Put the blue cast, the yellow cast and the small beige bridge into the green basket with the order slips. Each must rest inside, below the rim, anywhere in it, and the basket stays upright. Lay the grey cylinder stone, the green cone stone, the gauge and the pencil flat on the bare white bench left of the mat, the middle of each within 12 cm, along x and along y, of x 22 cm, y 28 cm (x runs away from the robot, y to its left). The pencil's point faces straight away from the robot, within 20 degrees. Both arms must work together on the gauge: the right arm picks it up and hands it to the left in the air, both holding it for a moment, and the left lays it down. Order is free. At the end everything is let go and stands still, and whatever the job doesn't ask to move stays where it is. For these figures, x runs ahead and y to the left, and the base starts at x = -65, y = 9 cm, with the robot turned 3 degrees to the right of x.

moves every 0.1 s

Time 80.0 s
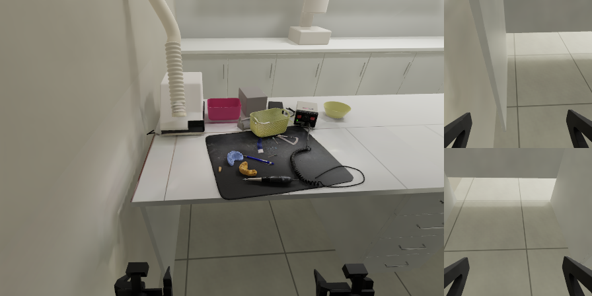C536 R574661324502538592600497499089e567647165 L449659326500537593600500500089e453648167 E500536

B501495499
R500497502 B501490501
R500497502 L498501499 B501485503
R501498502 B501482503
B502480503
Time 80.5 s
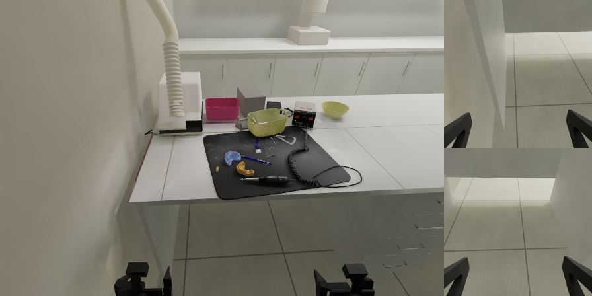C535 R579659325500538592600497502089e575645166 L454657324498537593600500502089e462646166 E500536

B502480503
B502480504
B502480504
B502480504
B503480504
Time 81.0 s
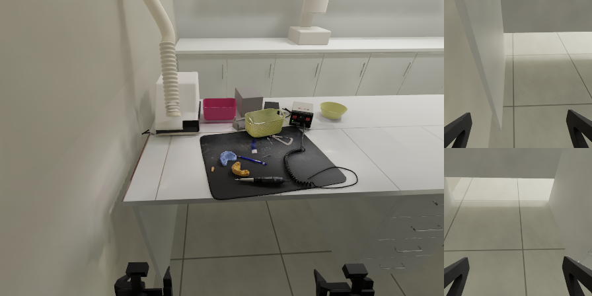C536 R577660326500538592600497502089e574646167 L452658325498537593600500502089e460647166 E500536

B503481503
B503481504
B502481504
B502480504
B502480504
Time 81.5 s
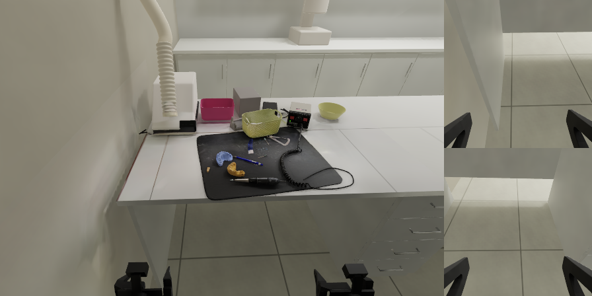C535 R579658327499538592600497502089e576644168 L454657326497537593600500503089e462645167 E500536

B502480503
B503480503
B503480503
B503480504
B502480504
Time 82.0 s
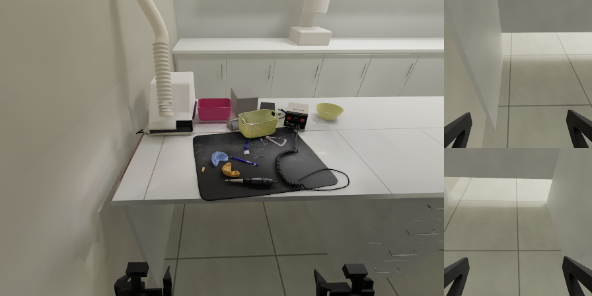C536 R579662325500538592600497501089e574648166 L453661325498537593600500502089e460649166 E500536

B502480504
B502481504
B502481503
B503481503
B503480504
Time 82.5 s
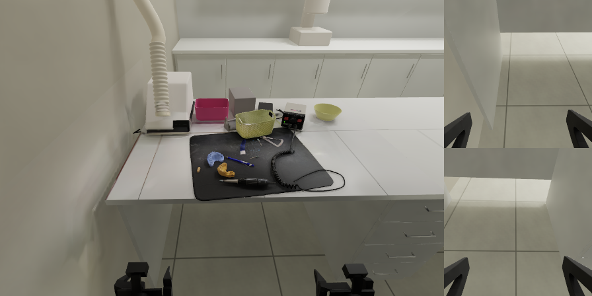C536 R580661324500538592600497501089e575647166 L454659324498537593600500502089e462648165 E500536

B503480504
B502480504
B502480504
B502480503
B502480503
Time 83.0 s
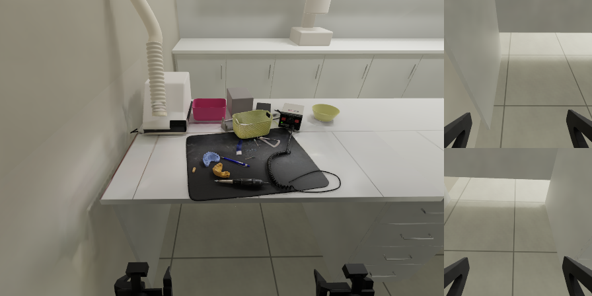C537 R577662325500538592600497501089e573648167 L452660325498537593600500502089e459649166 E500536

B502480504
B503480504
B503480504
B503481504
B502481504
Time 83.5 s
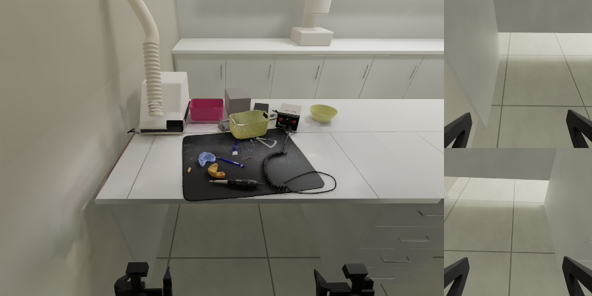C536 R578658324498538592600497503089e576644165 L453657322497537593600500504089e463645163 E500536

B502481504
B502480504
B502480503
B502480503
B502480504
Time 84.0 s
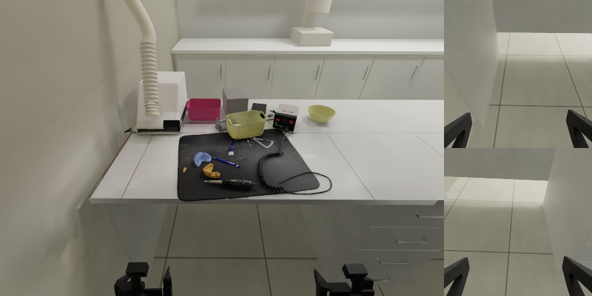C536 R577662325501538592600497500089e571648166 L452660326499537593600500501089e457649167 E500536

B503480504
B503480504
B503480503
B502480503
B502480504
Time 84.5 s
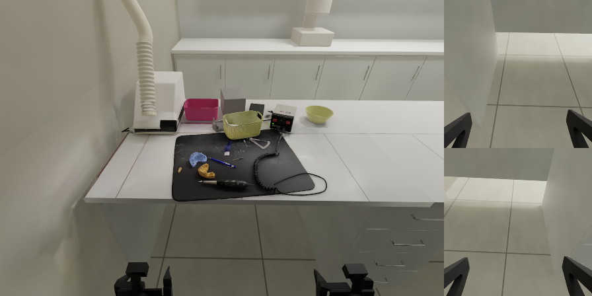C536 R580664324501538592600497500089e574650166 L455662326499537593600500501089e460651167 E500536

B502480504
B502480504
B502481504
B502481503
B503481504
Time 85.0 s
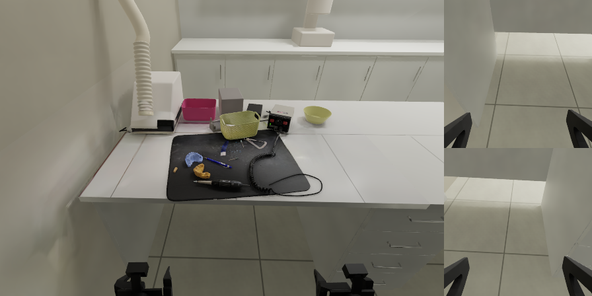C536 R579662327500538592600497502089e576648168 L454660326498537593600500502089e462648167 E500536

B503480504
B503480504
B502480504
B502480503
B502480503
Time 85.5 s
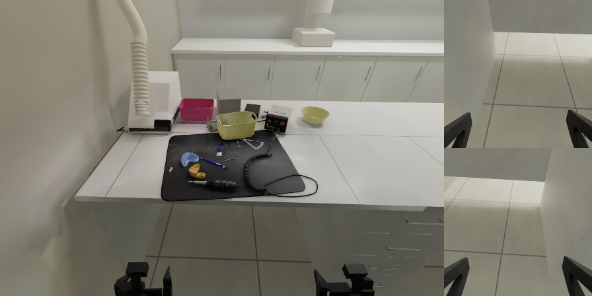C536 R579662326500538592600497501089e574648167 L454660326498537593600500502089e461648167 E500536

B502480503
B502480504
B502480504
B503480504
B503480504
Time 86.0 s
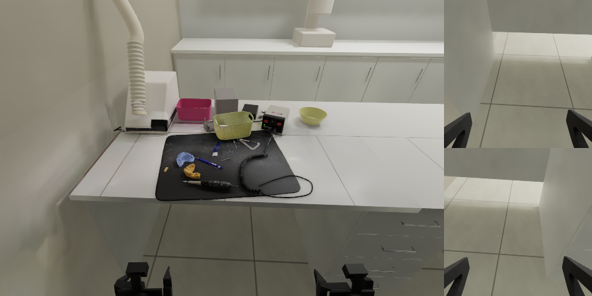C536 R575656325500538592600497501089e571642166 L449655325498537593600500502089e457643166 E500536

B503480504
B502480503
B502480503
B502481504
B502481504
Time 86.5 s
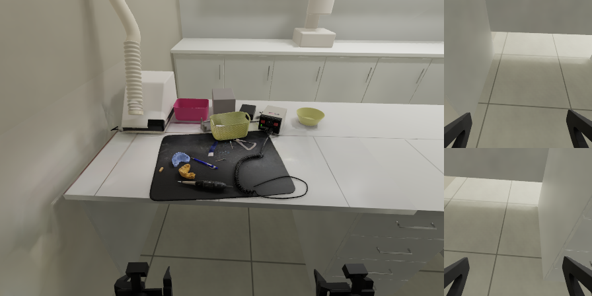C537 R579663325500538592600497501089e575649166 L453661325498537593600500502089e461650166 E500536

B502481504
B502480504
B502480504
B503480503
B503480503
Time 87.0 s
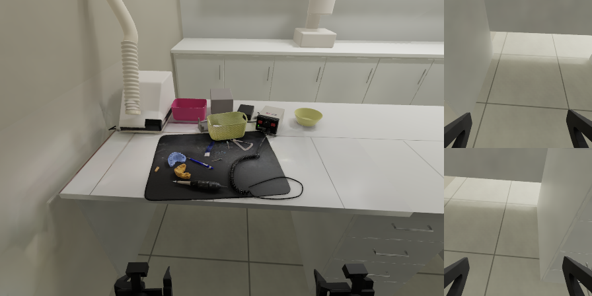C536 R579659326500538592600497501089e574645167 L453657326498537593600500502089e460645167 E500536

B503480504
B502480504
B502485503
B501490501
B501495500
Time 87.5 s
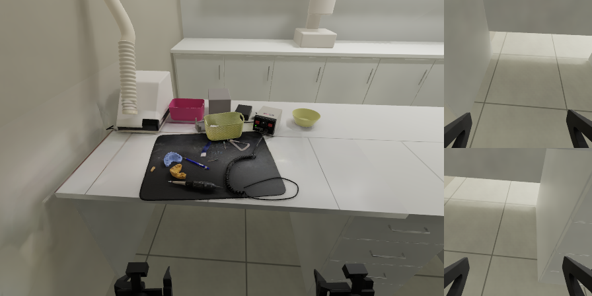C535 R576661324500538592600497501089e571647165 L451660324499537593600500501089e457648165 E500536

hold
hold
R497495500499498500460 L497496499498502500500
R494490500498495500460 L495491499497504500500
R489481500496492500466 L489481498495508501500
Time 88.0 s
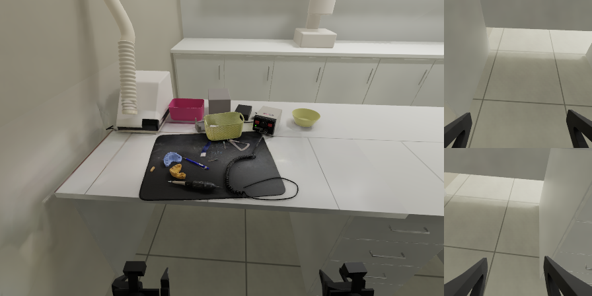C535 R575661323498540592600498503053e572647165 L450660323501540592600500499089e455648165 E500536

R487475501495490499487 L486476497493510501500
R483466502495487499500 L480467497492513503500
R479461502494484499500 L479462496490515503500
R478459502493483498500 L478459496489517504500e419488526
R480459503493483497500 L476457496489518505500e406477529
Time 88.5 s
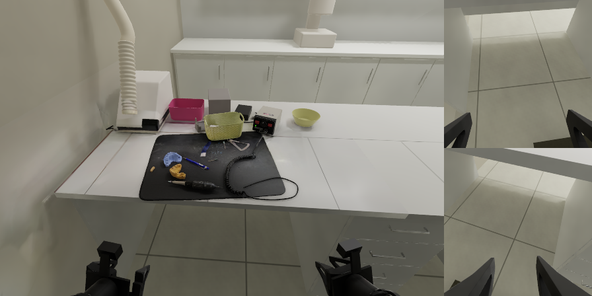C535 R565644323475554581595500530039e590649176 L440645321519555581597499477089e429646172 E500536

R480460503494483496500 L475456494487520506500e361439530
R480461503494483496500 L473453492485522507500e340408534
R476462499491480494500e678415589 L468448489483526509500e329380539
R470458495487475492500e684392610 L463441487480530511500e323353545
R467452494484471489500e684372630 L458437485477534514500e324331551
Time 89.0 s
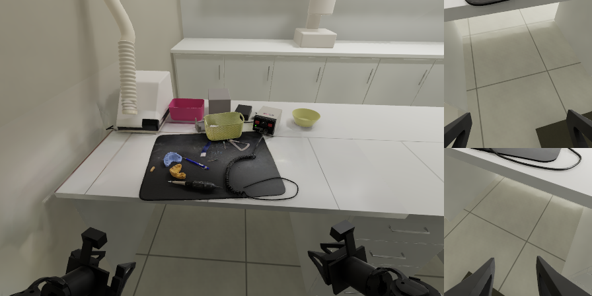C535 R558634325463554575590501543039e614644190 L434637320528561574594500465089e403635176 E500536

R465446493482467487500e680351647 L458432484474538515500e331317557
R472455491482471486500e665350635 L466436486476535514500e350327555
R474455489480468483500e654338642 L465432487475538516500e361323561
R484463488481473482500e639340627 L474436490477535514500e380340559
R487462487480471480500e627330631 L473433490476538516500e392342564
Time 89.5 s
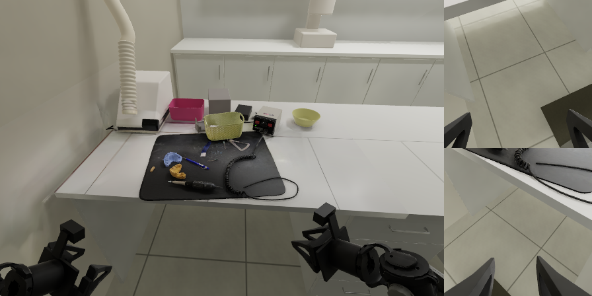C535 R545624326449556565580502561039e635634211 L424631316533570563587503452089e381615178 E500536

R489462487479469477500e615315635 L473432490475541517500e404349568
R489462487478467475500e602301638 L471432490474544519500e417358570
R490462487477465472500e591286642 L470433489474545521500e430370571
R491461487476463469500e581271646 L467436489474546523500e442383571
R496461489476462467500e572262644 L469441490476544523500e454401567
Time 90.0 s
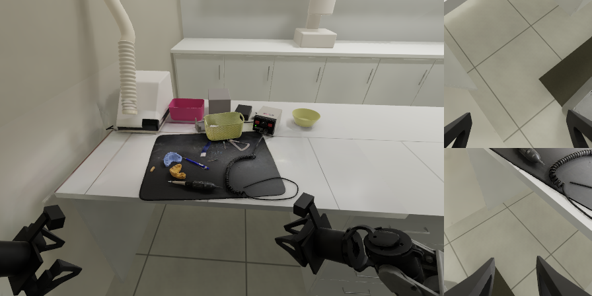C535 R533618324440558554567500574039e644623230 L415620312537583542571504430089e364591187 E500536

R499462489476462465500e564254642 L470447490478540523500e465418562
R506464490476463464500e559250634 L474456491481534521500e475438553
R512465491476465463500e554250627 L477467493485526517500e484458542
R521468493477468463500e552257615 L484479496490516512500e491474528
R529471495478472464500e550264604 L492490501496507506500e496488514
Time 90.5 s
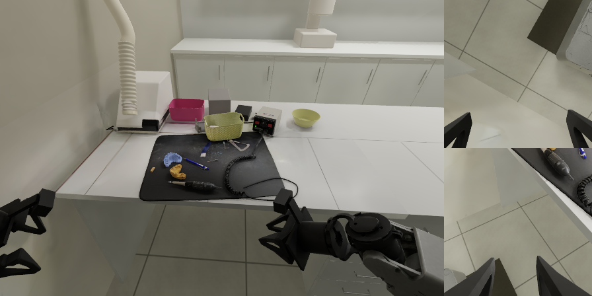C535 R522614322434561544555500584039e646615244 L406610309528595513542500409089e356574201 E500536

R536475497479475464500e549273593 L499493501
R543482500480479465500e547285582 L499492502
R548486501481482466500e545296572 L500496501
R552487503482485468500e543305562
R556487506483487469500e541314554
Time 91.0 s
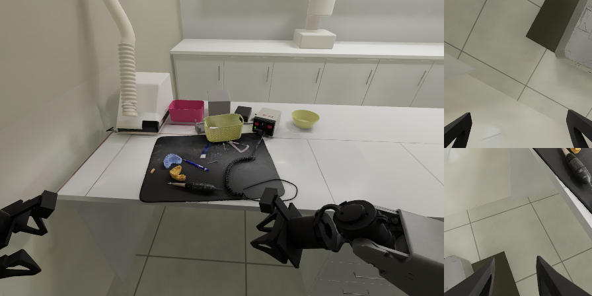C535 R520610322433566534544499590039e651600258 L409607312528595512541500409089e358572204 E500536

R559488508484490470500e539323545
R561488509485492472500e537333538
R562488510486494474500e535343530
R562488511487496476500e533353524
R561488512488498477500e531364518
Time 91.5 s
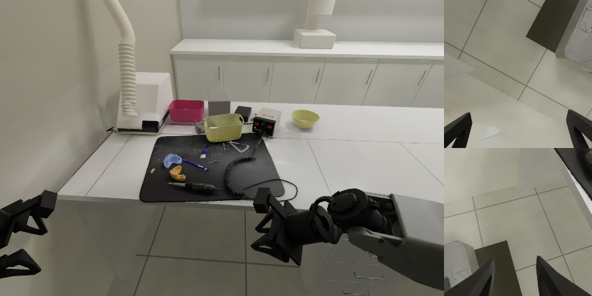C535 R520610320437573526537498593039e654588266 L409607312528595512541500409089e358572204 E500536

R560488513489499479500e528374513
R558488514490501481500e526385509
R555487514491502483500e524396505
R552487514492502485500e521407502
R548487513493503487500e519418499
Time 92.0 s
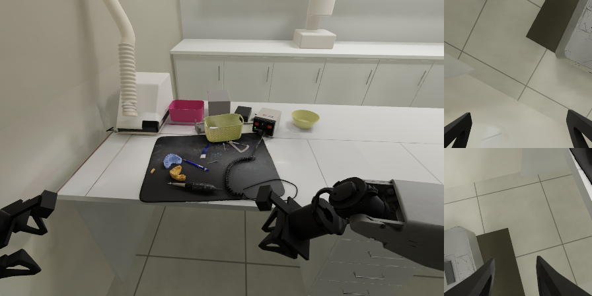C535 R524610321443579521534499594039e656574269 L409607312528595512541500409089e358572204 E500536

R543487512494503489500e517429497
R538488512495503491500e514440496
R532488511496503493500e512450495
R526489510497503495500e510461495
R520489508499503496500e507471496
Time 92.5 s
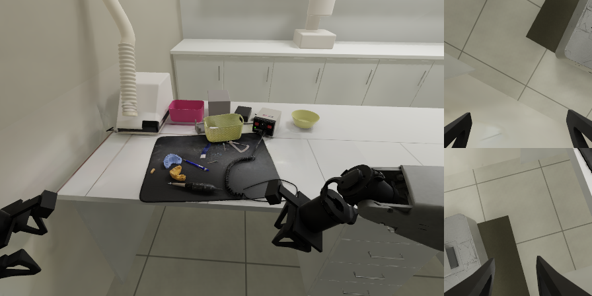C535 R532609322449584518535501593039e659562269 L409607312528595512541500409089e358572204 E500536

R513491507500502498500e505482497
R506492505
R501497502
hold
B506498500
B511497500
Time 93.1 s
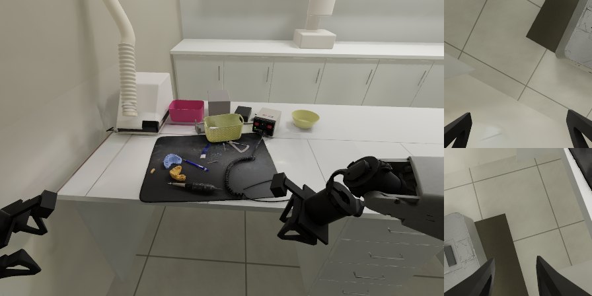C535 R534606325450584520537500593039e660557269 L409607312528595512541500409089e358572205 E500536

B516497500
B519496500
B520496500
B520496500
B520496500
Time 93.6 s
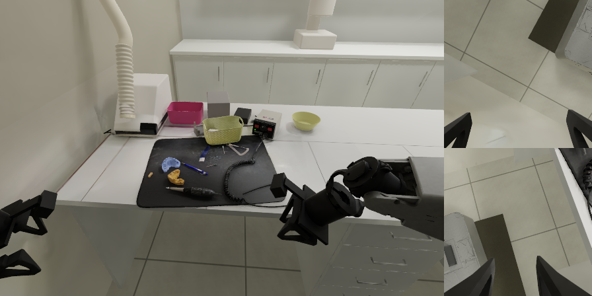C536 R535611325450584519536500593039e662562271 L410611311528595513542500409089e361576203 E500536

B519496500
B519497500
B519497500
B520497500
B520497500
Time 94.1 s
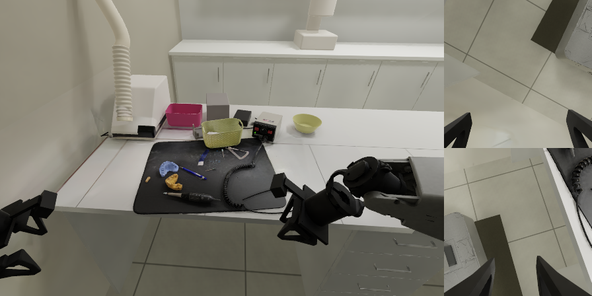C536 R536612327450584519536500593039e662563273 L410613313528595513542500409089e361578205 E500536

B520497500
B520497500
B520497500
B520497500
B520497501
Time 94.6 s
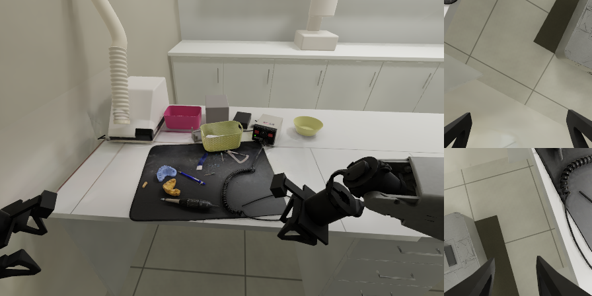C535 R533608325450584519536500593039e659559271 L407608312528595513542500409089e358573203 E500536

B520497500
B520497500
B519497500
B519497500
B519497500
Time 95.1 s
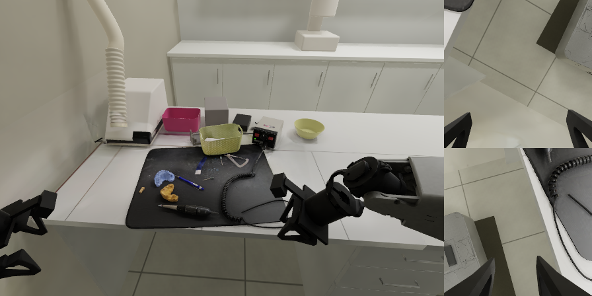C536 R533609325450584519536500593039e659560271 L407610312528595513542500409089e358575204 E500536

B520497500
B520497500
B520497500
B520497500
B520497500
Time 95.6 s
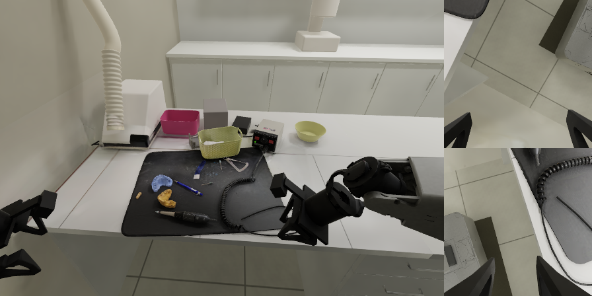C536 R533608324450584519536500593039e659559268 L408609311528595513541500409089e358574203 E500536

B520497500
B520497500
B520497500
B520497500
B520497500
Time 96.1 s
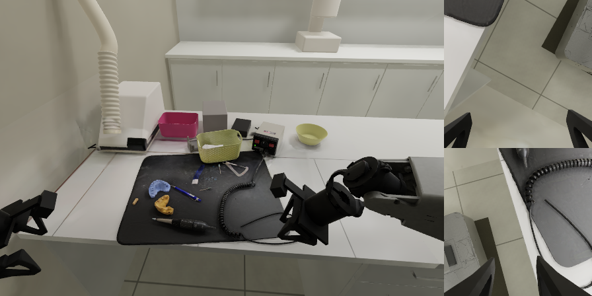C536 R533609324450584519537500593039e659560268 L407609311528595512541500409089e357574203 E500536

B520497500
B519497500
B519497500
B519497500
B520497500
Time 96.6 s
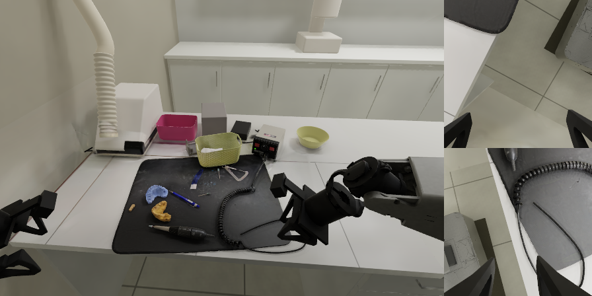C536 R538611324450584519536500593039e664562269 L413612311528595513541500409089e362577204 E500536

B520497500
B520497500
B520497500
B520497500
B520497500
